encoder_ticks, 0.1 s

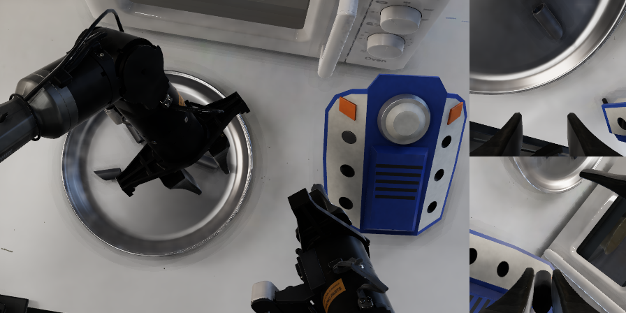R joints 65 65 -29 -60 36 -24, 205 -100 163, 68 27 -68, 45 58 68, 13. L joints -28 105 -69 -30 62 -62, 233 31 109, -22 -39 -90, 70 -70 13, 33. Camera 83 -32 893, 22 4 -98, 18 -98 0
2789,2790,1722,1368,2459,1773,13,1729,3239,1264,1710,2751,1344,33

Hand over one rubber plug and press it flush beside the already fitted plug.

2733,2824,1693,1452,2466,1775,8,1712,3231,1287,1865,2724,1246,34
